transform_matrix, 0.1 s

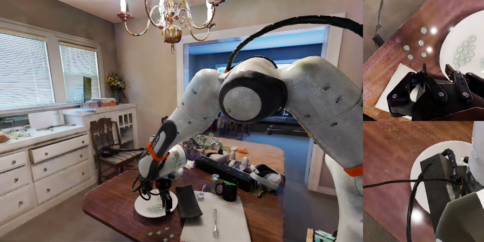R 605 16 77, -6 -5 -100, 86 -51 -3, 50. Camera 123 515 621, 61 -77 -20, -78 -62 0
matrix: 0.510 0.859 -0.058 0.605 0.858 -0.512 -0.047 0.016 -0.070 -0.025 -0.997 0.077; gripper: 0.050

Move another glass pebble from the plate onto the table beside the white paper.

matrix: 0.486 0.863 -0.139 0.660 0.858 -0.501 -0.115 -0.045 -0.169 -0.063 -0.984 0.063
